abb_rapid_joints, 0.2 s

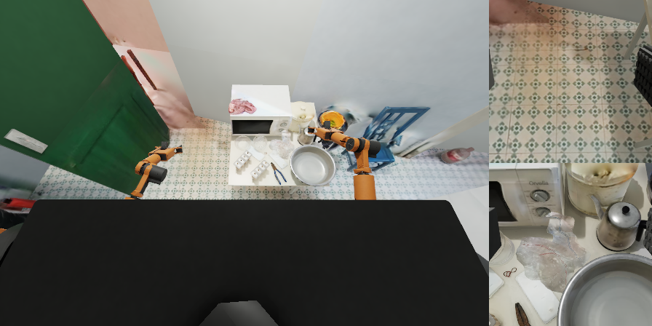R joints 112 -78 -86 -77 17 52 -7, 616 -389 516, 74 1 -67, 0 -100 -2, 73. L joints -79 -88 104 -100 16 46 -19, 538 397 449, 71 1 -70, -1 -100 -3, 73. Torso joints 420. Base. Camera 59 -2 1257, 42 0 -91, 0 -100 0
T_ROB_R: MoveAbsJ [111.7,-77.6,-86.2,-77.0,17.2,52.4,-7.4], vmax, fine, tool0;
T_ROB_R: g_MoveTo 72.6;
T_ROB_L: MoveAbsJ [-78.9,-88.4,104.0,-100.3,16.1,45.7,-18.8], vmax, fine, tool0;
T_ROB_L: g_MoveTo 72.6;
Set_torso [420.0];
Set_base [0.0,0.0,0.0];

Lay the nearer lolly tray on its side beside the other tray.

Set_base [8.3,2.6,1.1];
